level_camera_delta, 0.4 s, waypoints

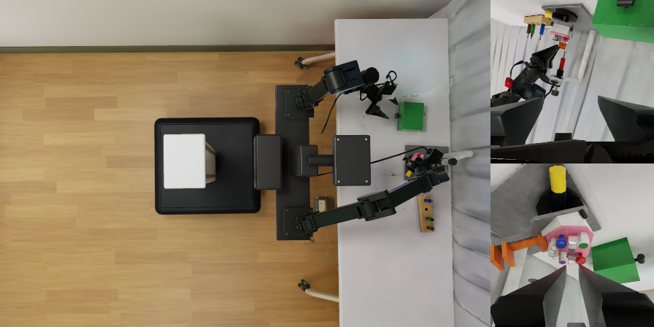R 761 1861 49, 28 85 44, -84 0 54, 14. L 612 1785 253, 76 18 -62, 58 26 78, 74. Camera 1983, 2 100 2, 100 -2 0

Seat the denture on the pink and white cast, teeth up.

R501496501501500499499 L500500500500500500500
